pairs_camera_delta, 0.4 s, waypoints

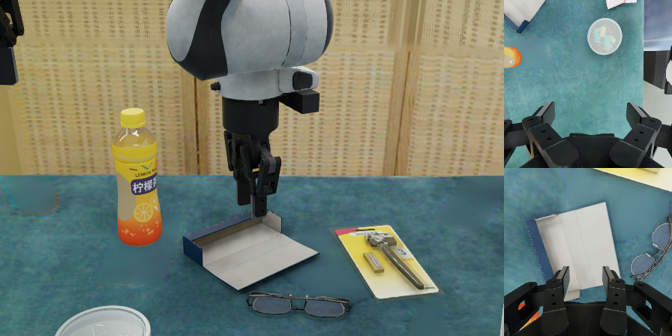R -1 44 813, 1 92 39, 42 35 -84, 40. L -256 -74 548, 0 92 40, -13 40 -91, 85. Camera 459, 0 -92 -39

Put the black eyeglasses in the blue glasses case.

R: position x=+59 y=+60 z=-104 rotation rx=+0.2 ry=+28.7 rz=+12.6 grip=-1
